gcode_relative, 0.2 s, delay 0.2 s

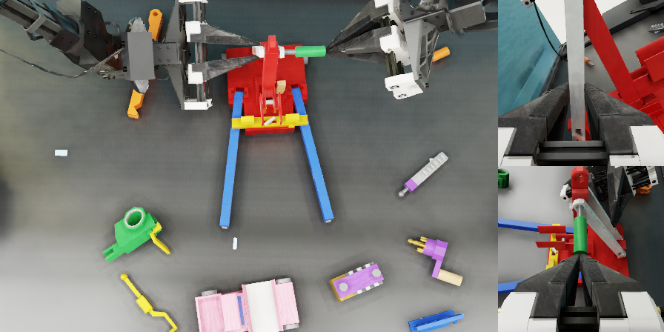R 179 -97 153, -8 87 -50, 100 9 0, 0. L 208 6 88, 1 -100 9, -88 -5 -48, 12. Camera -149 -10 780, 27 2 -96, 3 -100 -1

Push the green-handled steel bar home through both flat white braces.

T1 G91 G1 X-0.6 Y2.7 Z2.7
T2 G91 G1 X0.0 Y0.0 Z0.0 A0.0 B0.0 C0.0 S0.0
